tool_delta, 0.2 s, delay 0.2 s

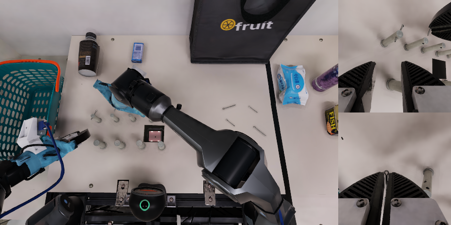R -170 618 214, -34 93 17, 82 38 -43, 5. L -279 616 115, 40 71 58, 86 -51 3, 32. Camera 691, -1 96 29, 100 1 0

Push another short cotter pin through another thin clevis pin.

R497503502499500501497 L500500500500500500501
